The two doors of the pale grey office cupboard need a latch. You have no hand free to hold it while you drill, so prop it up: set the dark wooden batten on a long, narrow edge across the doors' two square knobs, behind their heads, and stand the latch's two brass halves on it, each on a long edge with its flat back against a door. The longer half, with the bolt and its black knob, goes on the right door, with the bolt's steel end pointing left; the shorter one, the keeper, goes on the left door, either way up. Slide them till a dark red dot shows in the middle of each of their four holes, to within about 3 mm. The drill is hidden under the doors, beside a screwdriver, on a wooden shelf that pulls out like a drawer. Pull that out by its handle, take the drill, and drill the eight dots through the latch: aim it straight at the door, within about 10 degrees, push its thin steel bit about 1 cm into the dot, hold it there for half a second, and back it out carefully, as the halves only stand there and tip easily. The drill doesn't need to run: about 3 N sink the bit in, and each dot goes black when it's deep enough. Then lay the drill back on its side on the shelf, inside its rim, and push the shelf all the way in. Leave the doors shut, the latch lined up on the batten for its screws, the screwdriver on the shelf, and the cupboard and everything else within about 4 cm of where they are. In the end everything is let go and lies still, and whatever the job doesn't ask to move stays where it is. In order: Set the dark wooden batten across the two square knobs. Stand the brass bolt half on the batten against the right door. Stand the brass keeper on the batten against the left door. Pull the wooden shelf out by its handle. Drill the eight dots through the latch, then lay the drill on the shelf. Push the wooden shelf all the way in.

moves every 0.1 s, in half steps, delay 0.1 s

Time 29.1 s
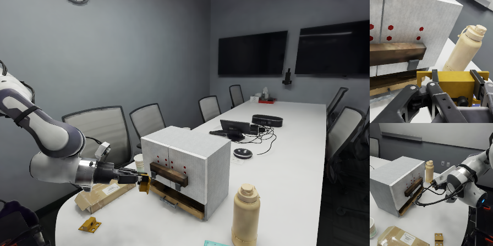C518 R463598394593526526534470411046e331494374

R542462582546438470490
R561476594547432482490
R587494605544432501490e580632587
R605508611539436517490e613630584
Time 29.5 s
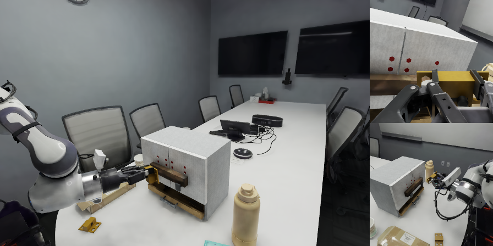C518 R468593401584503555554478419046e330508380

R603518610533448524490
R593520604527458526490
R566516594522472519490
R541512586516480512490e522576513
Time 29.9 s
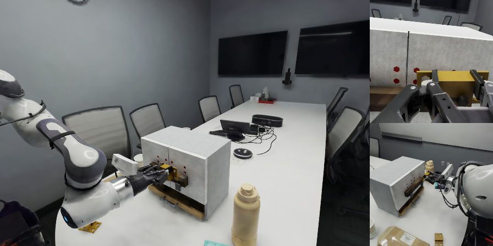C518 R481597409569501572572491431046e345522390

R520500575512486507490e493564504
R507496566510488506490
R504486555509492504490
R503478545511494503490
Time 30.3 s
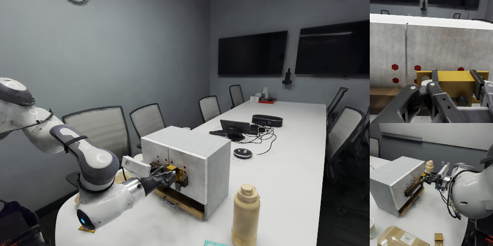C518 R486602415564503577577496436046e350530392

R502474541511496503490
R502470541511498503490
R500468541513498503490
R500468541513498503490
